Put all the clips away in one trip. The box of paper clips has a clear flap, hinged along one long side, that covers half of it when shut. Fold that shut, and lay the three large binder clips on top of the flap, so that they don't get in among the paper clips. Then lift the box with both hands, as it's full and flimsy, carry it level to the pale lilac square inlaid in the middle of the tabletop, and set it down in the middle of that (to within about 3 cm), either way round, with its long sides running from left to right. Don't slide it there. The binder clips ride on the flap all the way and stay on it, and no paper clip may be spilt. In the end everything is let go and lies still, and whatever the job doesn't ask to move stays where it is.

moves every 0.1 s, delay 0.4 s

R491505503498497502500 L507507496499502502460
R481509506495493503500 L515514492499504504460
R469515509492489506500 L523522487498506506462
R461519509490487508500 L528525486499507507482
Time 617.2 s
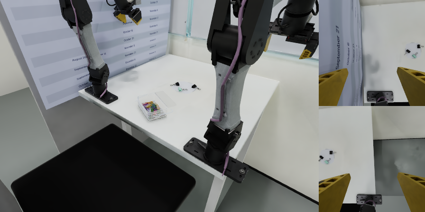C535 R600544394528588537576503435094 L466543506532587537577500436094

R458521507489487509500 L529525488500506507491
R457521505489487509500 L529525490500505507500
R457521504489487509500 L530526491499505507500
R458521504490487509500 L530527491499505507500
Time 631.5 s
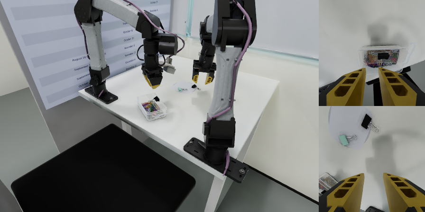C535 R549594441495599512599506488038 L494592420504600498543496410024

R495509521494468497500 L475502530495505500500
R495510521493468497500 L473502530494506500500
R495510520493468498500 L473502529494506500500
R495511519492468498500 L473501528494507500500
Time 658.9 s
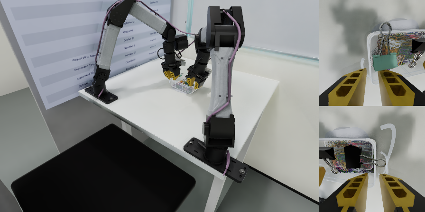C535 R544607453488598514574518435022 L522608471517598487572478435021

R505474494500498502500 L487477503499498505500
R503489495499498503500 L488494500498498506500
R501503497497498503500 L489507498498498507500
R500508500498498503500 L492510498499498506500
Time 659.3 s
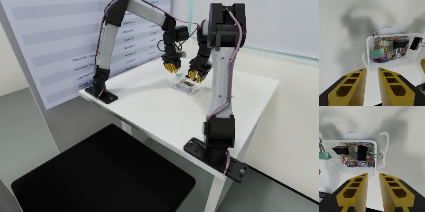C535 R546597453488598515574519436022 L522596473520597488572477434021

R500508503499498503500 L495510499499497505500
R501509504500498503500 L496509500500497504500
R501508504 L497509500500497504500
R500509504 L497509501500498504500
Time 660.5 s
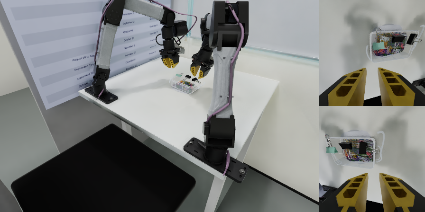C535 R547592452484598513575520437022 L519592474516598487574479436021

hold
hold
hold
hold
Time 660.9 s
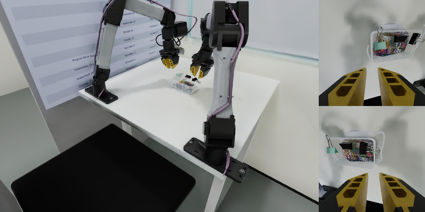C535 R547592452484598513575520437022 L519592474515598487574480436021

hold
hold
hold
hold
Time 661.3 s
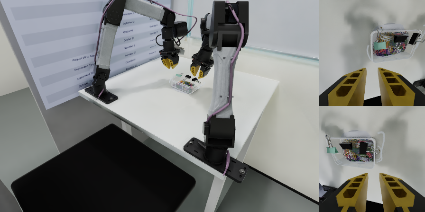C535 R547592452484598513575520437022 L519592474515598487574480436021

hold
hold
hold
hold
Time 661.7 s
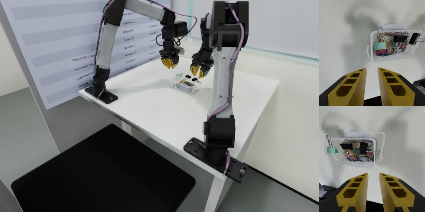C535 R547592452485598513575520437022 L519592474515598487574480436021

done
